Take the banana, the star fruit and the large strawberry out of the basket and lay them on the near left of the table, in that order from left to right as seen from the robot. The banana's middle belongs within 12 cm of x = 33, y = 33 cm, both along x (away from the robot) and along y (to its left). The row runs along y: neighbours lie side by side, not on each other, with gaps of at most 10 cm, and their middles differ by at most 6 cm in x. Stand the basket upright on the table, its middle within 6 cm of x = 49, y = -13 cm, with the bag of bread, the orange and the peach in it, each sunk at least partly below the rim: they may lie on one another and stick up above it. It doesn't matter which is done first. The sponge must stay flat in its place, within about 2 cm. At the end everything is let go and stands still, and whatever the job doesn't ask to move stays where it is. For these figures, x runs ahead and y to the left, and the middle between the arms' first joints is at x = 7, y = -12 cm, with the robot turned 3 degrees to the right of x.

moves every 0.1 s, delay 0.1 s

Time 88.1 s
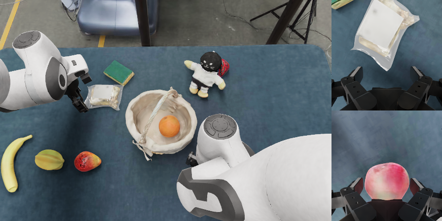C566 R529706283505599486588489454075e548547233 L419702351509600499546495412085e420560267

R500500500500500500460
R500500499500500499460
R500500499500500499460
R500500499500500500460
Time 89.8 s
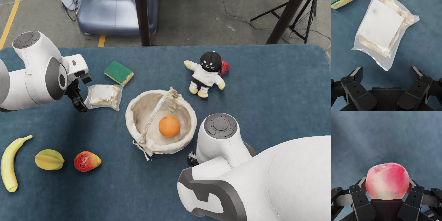C566 R529704284504599487588490453065e549547230 L419702351509600499546495412085e420560267

R489431511509537510490
R484427513509542513490
R482427514508545515490
R479434518506546517490
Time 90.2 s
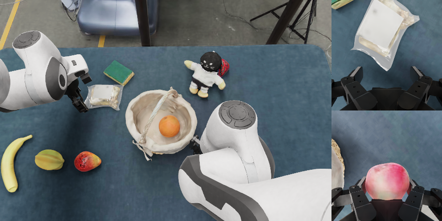C566 R525688290493600495568501427065e556547213 L419702351509600499546495412085e420560267

R476441522504547519490
R472451527501546520490
R468458532499545521490
R463467538497545523490
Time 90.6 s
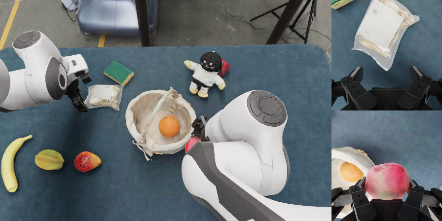C566 R518672298476597509529515405065e562549199 L419702351509600499546495412085e420560267

R459474542496544524490
R459485541493542525490
R460496541491541525490
R465506536489538525490
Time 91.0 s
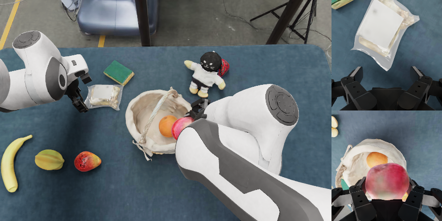C566 R508664309459589522483516403065e563549203 L419702351509600499546495412085e420560267

R469513531488535525490
R472519525494523525490
R475521522502513525490
R474521523506506520490e467500546
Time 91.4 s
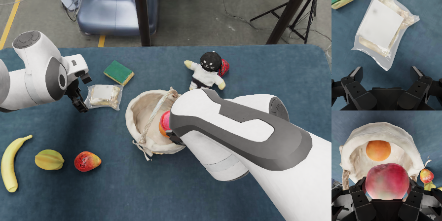C566 R501669315446579530450499413065e561547218 L419702351509600499546495412085e420560267

R471520525507503518490e462502543
R467519527505502513490
R466519529503502509490
R465519529501502507490
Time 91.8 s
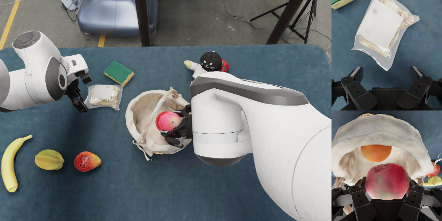C566 R497677319438570535447496415065e553547229 L419702351509600499546495412085e420560267

R463519527501501506490
R465518525501501506490
R468517523501501506490
R474516518501501505490
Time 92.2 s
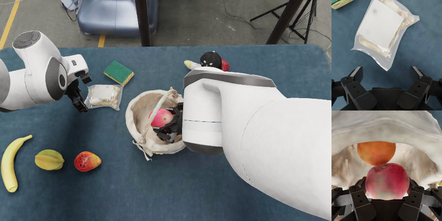C566 R490683324436568536447495416065e543549238 L419702351509600499546495412085e420560267

R480517513500501503490
R486515508
R489513504
R492512502499501502521
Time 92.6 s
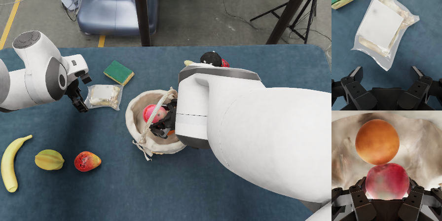C566 R486684328435566537447494416065e539551243 L419702351509600499546495412085e420560267

R494511501499501502521
R494511500499501502521
R494509501500501502513
R491501504501501503500
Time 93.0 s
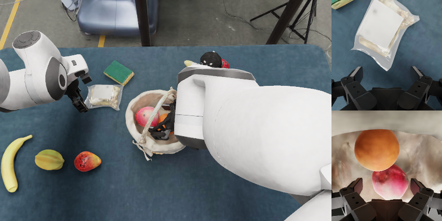C566 R487688327436568536446494416085e538551244 L419702351509600499546495412085e420560267

R489494506502501504500
R488490507502501505500
R487489508502501505500
R487489508502501505500
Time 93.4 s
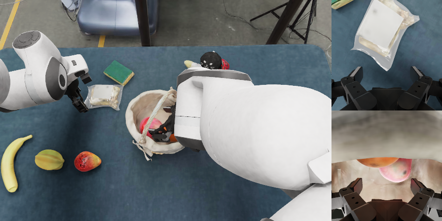C566 R488690326437569535446494416085e536552245 L419702351509600499546495412085e420560267

R487489508502501505500
R487489508502501505500
R487489508502501505500
R488490506502501505500
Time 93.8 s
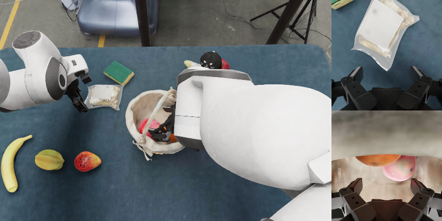C566 R487689327436568536446494416085e536552245 L419702351509600499546495412085e420560267

R490493504502501504500
R495496501
R497498500
R498498500
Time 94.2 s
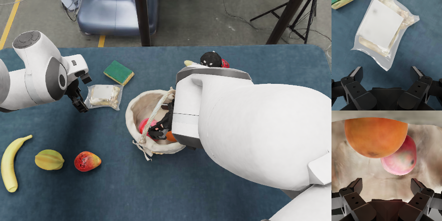C566 R485688328435566537445493416085e536552245 L419702351509600499546495412085e420560267

R498498500
R498498500
R498498500
R498498500
R499498500
hold
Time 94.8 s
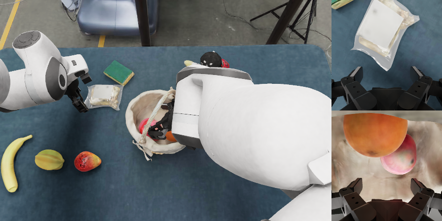C566 R485688329435566537445493416085e536552245 L419702351509600499546495412085e420560267

hold
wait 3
R504496496
R508492493500499500500
R515483489
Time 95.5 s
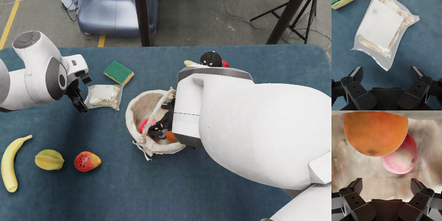C566 R485687329434565538445493416085e537552245 L419702351509600499546495412085e420560267

R520475484500498499500
R524467480
R525462478500498498500
R525460477499499498500
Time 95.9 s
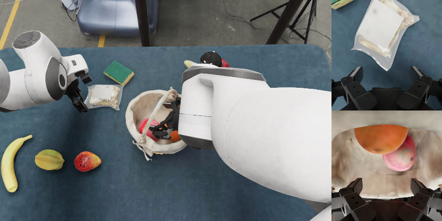C566 R489683327434565538447495415085e541550241 L419702351509600499546495412085e420560267

R524460477498500497500
R523463478494500491500
R522465479490500485500
R520459480492498483460
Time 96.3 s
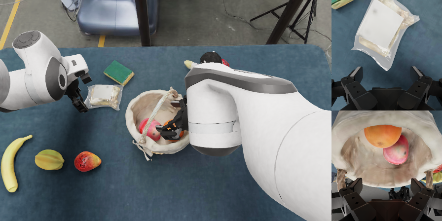C566 R496672323439572533449496414085e552547228 L419702351509600499546495412085e420560267

R519451480495496482460
R509440493500489481460e525503437
R503430507503483479460e510503447
R483444529504478478460e487500488
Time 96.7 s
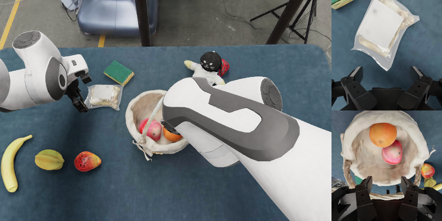C566 R497662320448581525456500410047e558546218 L419702351509600499546495412085e420560267

R464462549504476478460
R447494563502476480474
R436526570500478482489
R435556570498479482500
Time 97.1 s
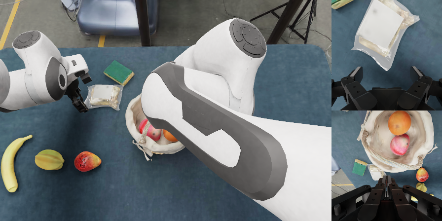C566 R489647329458589519481512402002e554547218 L419702351509600499546495412085e420560267

R436572569497479483500
R440580561497477484500
R444580555498476485499
R452580547499475486499
